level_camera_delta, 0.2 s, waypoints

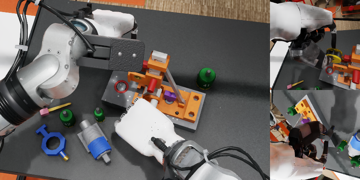R 0 660 194, -4 96 26, -80 -19 56, 16, tips 10 87 182, 0 119 180, -11 82 116, -28 85 117, -46 87 119. L -9 571 327, 30 95 -8, -31 2 -95, 21, tips 6 -83 183, -4 -122 179, -16 -84 118, -33 -83 117, -51 -87 118. Camera 765, 0 91 41, 100 0 0

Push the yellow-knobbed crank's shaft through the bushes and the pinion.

R496490509510480467484t500500500 L500500500500501500479t500500500i500500500m500500500
